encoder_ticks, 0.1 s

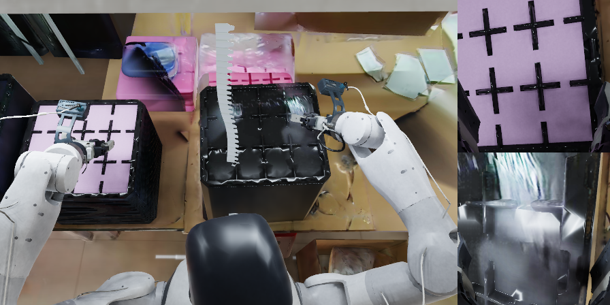R joints 77 -55 -72 -95 77 12 44, 503 -230 338, 56 38 -74, 7 -91 -42, 114. L joints 67 45 -87 -112 -43 7 -55, 403 378 410, 67 3 -74, -7 -99 -11, 109. Camera -5 -4 1216, 42 1 -91, 0 -100 -1
2927,1419,1231,962,2926,2180,2553,114,2814,2555,1058,768,1560,2132,1426,109

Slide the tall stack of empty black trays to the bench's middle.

2925,1419,1254,950,2935,2181,2551,108,2814,2555,1058,768,1560,2132,1426,108
